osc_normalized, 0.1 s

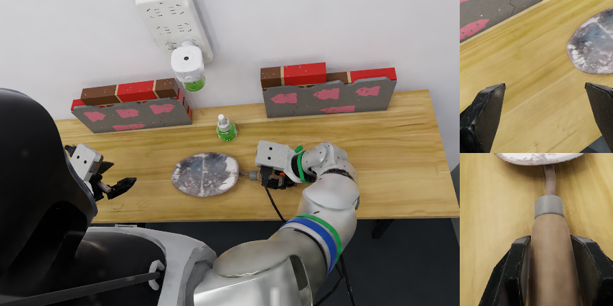R 272 -97 10, 6 71 -70, 100 -7 0, 31. L 237 204 93, 66 -34 -67, -46 -89 0, 67. Camera -17 -189 717, 43 22 -88, 11 -97 -20

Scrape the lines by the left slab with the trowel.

[-0.006, -0.003, -0.006, -0.004, 0.016, -0.001, 1.00, 0.000, 0.000, 0.000, 0.000, 0.000, 0.000, -0.70]
